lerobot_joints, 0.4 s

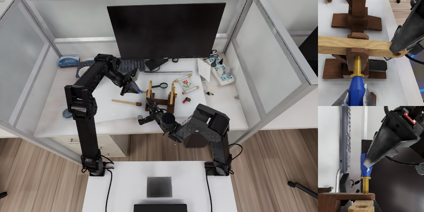R joints 57 113 38 79 24 -95, 315 54 97, 83 55 3, -5 1 100, 22. L joints -8 120 107 -81 49 85, 369 110 104, -20 -74 -64, -98 11 19, 18. Camera -140 -10 833, 50 1 -87, 0 -100 -1
{"right_j1.pos": 57.3, "right_j2.pos": 112.9, "right_j3.pos": 37.9, "right_j4.pos": 78.8, "right_j5.pos": 23.9, "right_j6.pos": -94.7, "right_grip.pos": 25, "left_j1.pos": -8.3, "left_j2.pos": 119.7, "left_j3.pos": 106.5, "left_j4.pos": -80.7, "left_j5.pos": 49.0, "left_j6.pos": 84.7, "left_grip.pos": 20}

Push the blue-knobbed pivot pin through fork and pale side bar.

{"right_j1.pos": 57.4, "right_j2.pos": 112.8, "right_j3.pos": 37.9, "right_j4.pos": 78.8, "right_j5.pos": 23.5, "right_j6.pos": -94.7, "right_grip.pos": 11, "left_j1.pos": -9.5, "left_j2.pos": 106.0, "left_j3.pos": 86.9, "left_j4.pos": -55.4, "left_j5.pos": 47.2, "left_j6.pos": 85.0, "left_grip.pos": 5}
